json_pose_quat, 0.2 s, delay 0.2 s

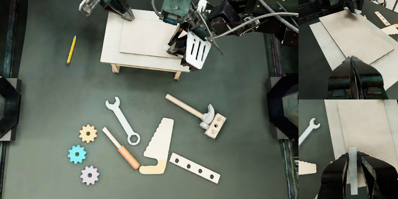R 126 -69 180, 10 56 -82, 96 -26 -6, 14. L 226 34 154, -55 -74 -38, -80 59 0, 0. Camera -113 -10 711, 20 -1 -98, -1 -100 1
{"right": {"position": [0.126, -0.069, 0.180], "rotation": [0.202, -0.764, -0.572, -0.220], "gripper": 0.014}, "left": {"position": [0.226, 0.034, 0.154], "rotation": [0.499, 0.375, -0.740, 0.250], "gripper": 0.000}}

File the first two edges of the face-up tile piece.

{"right": {"position": [0.157, -0.073, 0.182], "rotation": [0.209, -0.756, -0.577, -0.227], "gripper": 0.000}, "left": {"position": [0.223, 0.034, 0.149], "rotation": [0.499, 0.379, -0.739, 0.247]}}
